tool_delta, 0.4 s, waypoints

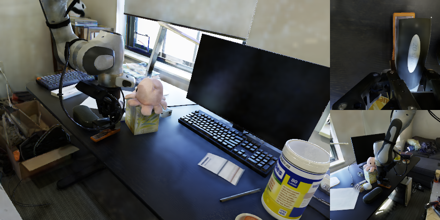R -160 448 740, 0 100 0, -79 0 61, 32. Camera 498, 6 43 90, 99 -13 0

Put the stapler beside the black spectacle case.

R501500506500500503468
